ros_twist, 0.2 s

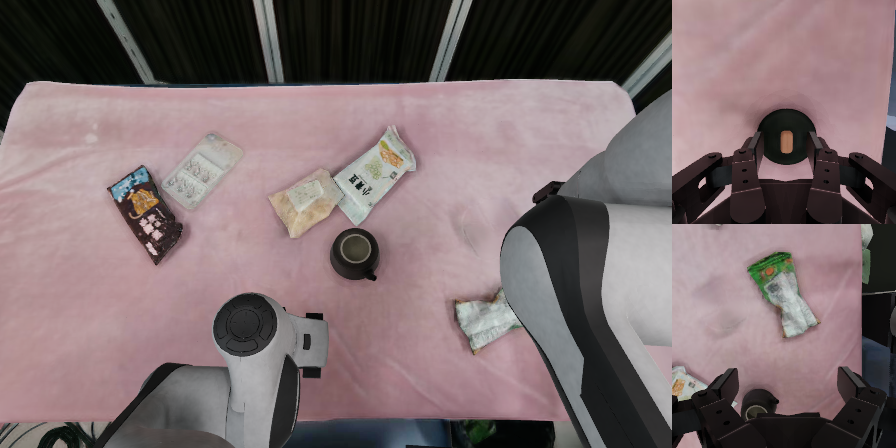R 334 -250 305, 0 0 -100, -100 2 0, 85. L 226 95 40, 1 0 -100, -100 -3 -1, 40. Camera 149 -5 861, 37 2 -93, 6 -100 0

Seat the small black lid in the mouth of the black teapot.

right_twist: {linear: {x: 0.000, y: 0.000, z: 0.000}, angular: {x: 0.00, y: 0.00, z: 0.00}}
right_gripper: {position: 0.085}
left_twist: {linear: {x: -0.003, y: -0.001, z: -0.003}, angular: {x: 0.00, y: 0.01, z: -0.01}}
left_gripper: {position: 0.019}
